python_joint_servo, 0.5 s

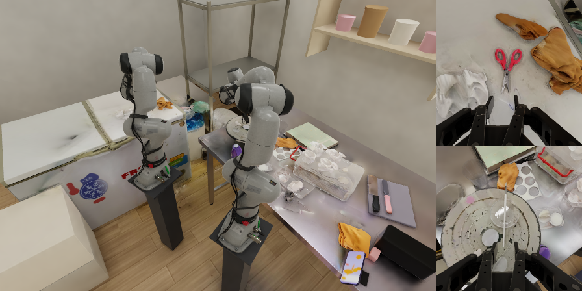R joints -1 14 41 -112 -30 119 105, 516 -5 216, 18 -23 -96, -78 -62 0, 35. L joints 30 21 26 -123 -29 159 29, 357 849 113, 22 25 -94, 76 -65 1, 42. Camera -587 -560 1066, 62 43 -66, 58 -82 0
right.servo_j([-0.024, 0.245, 0.709, -1.957, -0.525, 2.085, 1.833])
right.gripper.move(0.035)
left.servo_j([0.529, 0.374, 0.453, -2.149, -0.514, 2.780, 0.505])
left.gripper.move(0.042)

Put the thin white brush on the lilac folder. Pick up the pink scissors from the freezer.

right.servo_j([-0.006, 0.300, 0.669, -1.968, -0.593, 2.136, 1.881])
left.servo_j([0.650, 0.498, 0.317, -2.076, -0.611, 2.848, 0.623])
left.gripper.move(0.043)
